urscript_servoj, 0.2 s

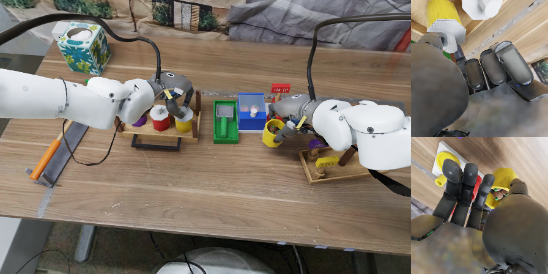R joints 44 -45 -128 -116 16 -40 4, 570 -84 116, -4 44 -89, 100 7 -1, 49, tips -69 134 238, -69 198 237, -92 134 186, -105 129 162, -108 128 139. L joints -39 46 135 -94 -16 18 16, 631 177 81, 4 7 -100, 100 -4 4, 14, tips -68 149 217, -67 175 217, -36 153 135, -15 153 131, 1 157 123. Camera 98 48 786, 54 7 -84, 12 -99 0
servoj([0.7667, -0.7798, -2.2267, -2.0294, 0.2801, -0.6935, 0.0666]) # right
rq_move(124) # right
set_thumb([-0.069, 0.134, 0.238]) # right
set_index([-0.069, 0.198, 0.237]) # right
set_middle([-0.092, 0.134, 0.186]) # right
set_ring([-0.105, 0.129, 0.162]) # right
set_little([-0.108, 0.128, 0.139]) # right
servoj([-0.6874, 0.7948, 2.3486, -1.6392, -0.2825, 0.3137, 0.2734]) # left
rq_move(217) # left
set_thumb([-0.068, 0.149, 0.217]) # left
set_index([-0.067, 0.175, 0.217]) # left
set_middle([-0.036, 0.153, 0.135]) # left
set_ring([-0.015, 0.153, 0.131]) # left
set_little([0.001, 0.157, 0.123]) # left

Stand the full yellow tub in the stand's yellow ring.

servoj([0.8432, -0.8373, -2.2713, -1.8726, 0.2106, -0.4544, 0.1551]) # right
rq_move(249) # right
set_little([-0.107, 0.128, 0.139]) # right
servoj([-0.6847, 0.7936, 2.3503, -1.6380, -0.2834, 0.3144, 0.2701]) # left
rq_move(255) # left
set_thumb([-0.068, 0.148, 0.217]) # left
